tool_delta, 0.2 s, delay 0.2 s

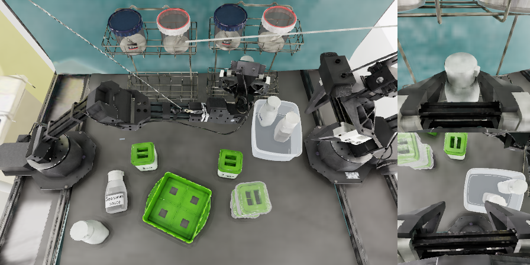R 256 433 243, -42 91 -1, 0 1 100, 62. L 150 539 518, 22 12 97, 98 -2 -22, 46. Camera 701, -1 89 45, 100 1 0

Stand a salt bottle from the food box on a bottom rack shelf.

R500500500500500500501 L480503498499499504480
